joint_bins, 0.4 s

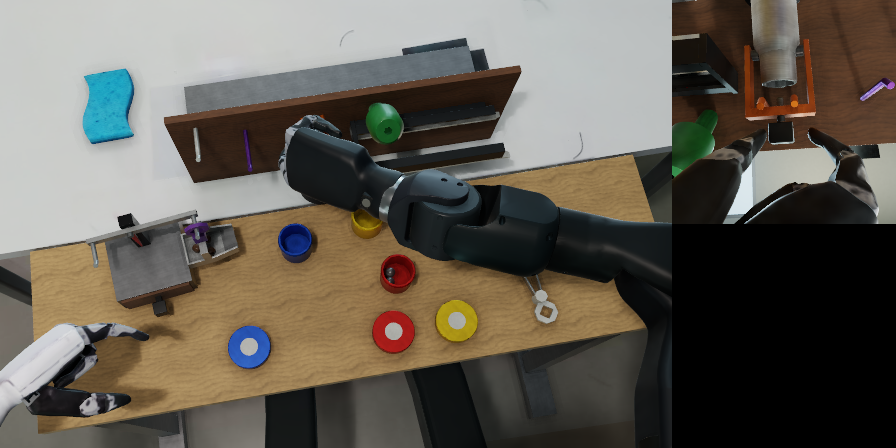R joints -76 -29 70 4 -67 -5 18, 558 38 189, 81 1 -59, 3 100 6, 34, tips 6 94 173, 8 146 187, -6 95 121, -25 98 124, -43 98 120. L joints -5 56 13 -13 -21 1 -53, 312 282 162, -31 -84 -45, 92 -38 7, 62, tips 4 104 165, 4 186 166, 14 112 108, 34 115 106, 51 120 104. Camera 182 60 1021, 31 -4 -95, -13 -99 0

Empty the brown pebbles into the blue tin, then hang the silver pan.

139 104 118 81 127 146 139 112 128 128 128 128 128 128 128 128 128 128 128 128 128 128 128 124 132 125 110 166 108 143 179 128 128 128 128 128 128 128 128 128 128 128 128 128 128 128
